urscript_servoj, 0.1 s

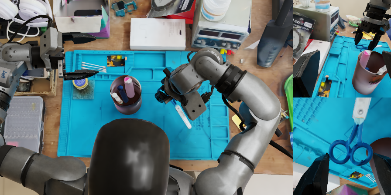R joints -85 -45 61 2 -40 -74 54, 256 -46 75, 12 19 -97, -71 70 5, 56. L joints -57 87 -56 9 -83 -5 -68, 293 135 189, 19 -97 -16, -98 -20 8, 80. Camera 0 -13 955, 26 2 -97, 8 -100 0
servoj([-1.4819, -0.7831, 1.0717, 0.0376, -0.6904, -1.2949, 0.9421]) # right
rq_move(78) # right
servoj([-0.9918, 1.5241, -0.9801, 0.1544, -1.4469, -0.0875, -1.1788]) # left
rq_move(1) # left

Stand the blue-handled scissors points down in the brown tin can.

servoj([-1.4287, -0.8915, 0.8506, -0.0456, -0.7445, -1.3264, 0.7980]) # right
rq_move(207) # right
rq_move(0) # left
